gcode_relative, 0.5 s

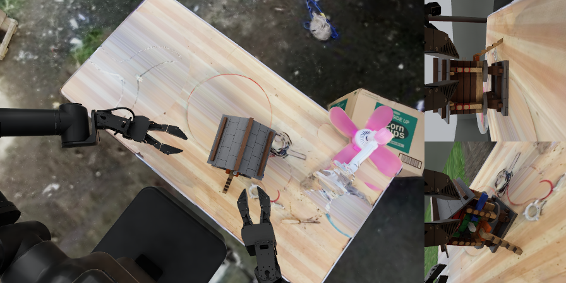R 401 -115 215, 60 47 -65, -73 64 -21, 34. L 390 159 143, 33 -91 -25, 94 35 0, 38. Camera 342 -12 985, 14 11 -98, 62 -78 0

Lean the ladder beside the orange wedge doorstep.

M2
